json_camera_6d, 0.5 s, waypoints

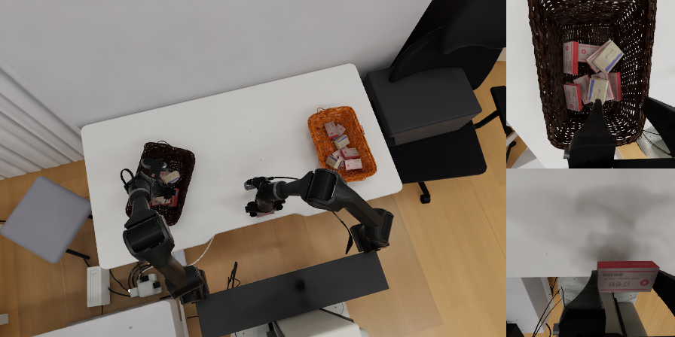R 43 154 1397, 0 36 93, 97 -24 9, 68. L -319 72 1307, 5 11 99, 97 22 -7, 57. Camera 1428, 0 -29 -96
{"right": {"position": [0.043, 0.154, 1.397], "rotation": [-0.254, -0.903, 0.347, 0.967, -0.238, 0.091], "gripper": 0.068}, "left": {"position": [-0.319, 0.072, 1.307], "rotation": [0.222, -0.970, 0.095, 0.974, 0.216, -0.072], "gripper": 0.057}}

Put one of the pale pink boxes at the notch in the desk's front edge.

{"right": {"position": [0.041, 0.159, 1.398], "rotation": [-0.256, -0.901, 0.351, 0.967, -0.237, 0.096], "gripper": 0.027}, "left": {"position": [-0.319, 0.071, 1.307], "rotation": [0.223, -0.970, 0.096, 0.974, 0.217, -0.070], "gripper": 0.057}}
